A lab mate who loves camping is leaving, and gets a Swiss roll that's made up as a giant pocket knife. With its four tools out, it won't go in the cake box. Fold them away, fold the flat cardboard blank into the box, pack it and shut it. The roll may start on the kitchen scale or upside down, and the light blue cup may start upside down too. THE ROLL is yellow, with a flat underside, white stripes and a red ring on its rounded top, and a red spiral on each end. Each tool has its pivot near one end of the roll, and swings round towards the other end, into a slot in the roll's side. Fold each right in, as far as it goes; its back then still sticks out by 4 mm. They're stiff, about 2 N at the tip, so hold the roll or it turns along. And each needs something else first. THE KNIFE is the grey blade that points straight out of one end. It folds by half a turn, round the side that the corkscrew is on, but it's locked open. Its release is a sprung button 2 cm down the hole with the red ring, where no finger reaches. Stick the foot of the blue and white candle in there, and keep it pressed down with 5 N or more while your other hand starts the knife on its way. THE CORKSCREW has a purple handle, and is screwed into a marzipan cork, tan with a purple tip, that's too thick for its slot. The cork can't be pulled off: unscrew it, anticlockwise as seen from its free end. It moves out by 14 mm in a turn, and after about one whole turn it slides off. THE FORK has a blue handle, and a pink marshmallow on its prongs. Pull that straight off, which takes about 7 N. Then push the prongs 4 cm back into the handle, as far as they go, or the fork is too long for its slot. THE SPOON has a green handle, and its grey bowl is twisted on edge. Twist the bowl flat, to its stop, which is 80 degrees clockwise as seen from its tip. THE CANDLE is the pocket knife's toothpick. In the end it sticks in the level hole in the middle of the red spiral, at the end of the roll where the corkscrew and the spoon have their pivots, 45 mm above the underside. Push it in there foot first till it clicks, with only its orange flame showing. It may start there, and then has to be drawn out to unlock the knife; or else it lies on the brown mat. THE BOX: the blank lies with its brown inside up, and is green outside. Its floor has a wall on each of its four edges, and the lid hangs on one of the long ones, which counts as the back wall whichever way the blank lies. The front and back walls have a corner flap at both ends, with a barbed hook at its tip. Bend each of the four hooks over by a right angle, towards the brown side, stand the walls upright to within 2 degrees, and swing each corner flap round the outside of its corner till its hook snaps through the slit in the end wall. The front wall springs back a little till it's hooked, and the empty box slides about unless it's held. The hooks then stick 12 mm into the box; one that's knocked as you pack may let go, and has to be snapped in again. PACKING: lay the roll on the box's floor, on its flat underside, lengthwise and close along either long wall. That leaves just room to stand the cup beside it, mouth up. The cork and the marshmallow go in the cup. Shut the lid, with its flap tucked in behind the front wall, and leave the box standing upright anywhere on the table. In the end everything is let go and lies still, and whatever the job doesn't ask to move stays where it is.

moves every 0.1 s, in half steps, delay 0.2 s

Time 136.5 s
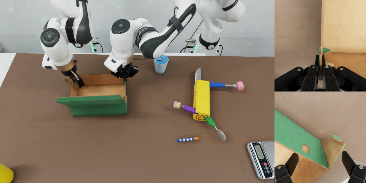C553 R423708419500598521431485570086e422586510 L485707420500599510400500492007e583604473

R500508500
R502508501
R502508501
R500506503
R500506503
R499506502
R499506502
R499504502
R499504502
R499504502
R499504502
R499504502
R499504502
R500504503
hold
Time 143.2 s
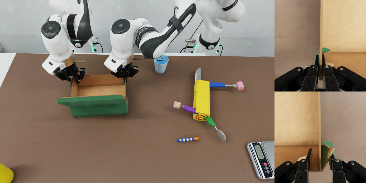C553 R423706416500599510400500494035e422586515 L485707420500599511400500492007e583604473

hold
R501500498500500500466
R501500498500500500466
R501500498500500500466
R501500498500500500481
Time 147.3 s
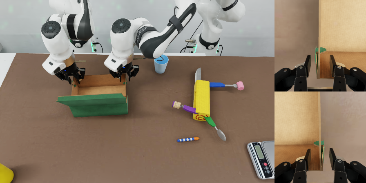C553 R423706416500599511400500495040e422586516 L484706420499599510400500491040e583604473

R499404492 L506400490
R500414487500508497500 L534412484500506500507
R500430484502518491500 L561434481500508500507
R501446480503526487500 L585454477500510500507
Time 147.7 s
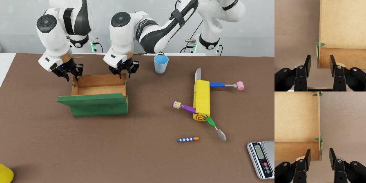C553 R423696414500599511400501495040e423586517 L485697419499600510400500490040e584602475

R499468483505524488500 L578474482498510499500
R498472477506526487500 L584478487498510499508
R501474474507528485500 L589478491497510497508
R503470469509532484500 L596474489496512499508
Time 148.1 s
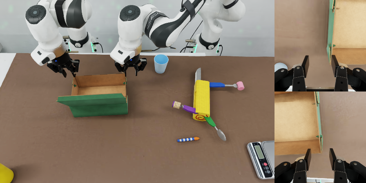C553 R422687411506599510400506503040e423586519 L494690415498600510400499493047e589598479

R503478471507526485500 L580476492496510499500
R504476467509528484500 L584474490496510499507
R504476467510528482500 L587474487496510499507
R504472464510532482500 L594472485494512500507
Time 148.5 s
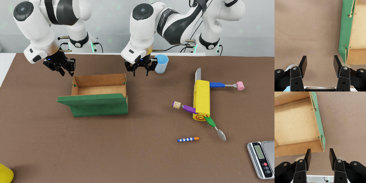C553 R422682408514599510402512515040e422586517 L505687413499600509400500496055e593594484

R503478469510526485500 L578476488497510500500
R503476466510528485500 L584478487497510500507
R504474464511528483500 L587482487496510499507
R504470461513532482500 L595484486496512499507
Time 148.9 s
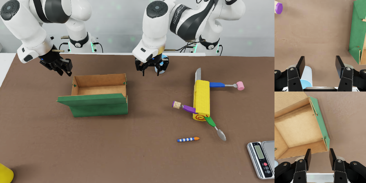C553 R422678405522597510405518527040e419585514 L516684410499600508400499500062e597591490

R501476467511526483500 L579486490496510499500
R500476466511526483500 L581490490496510502506
R501474464513528482500 L584496487494510500506
R502470463514530480500 L594500485494512500505
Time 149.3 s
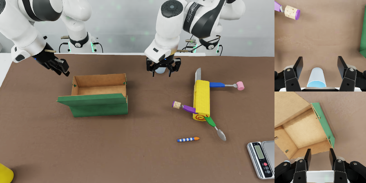C553 R422673401530595510411524539040e417585511 L528682407500600507400500503069e600589495

R501476467513526485500 L575502485493510502500
R500476466513526485500 L575506485495510503500
R501474464516526484500 L578512485493510502500
R502470463517530480500 L588516482493512502500
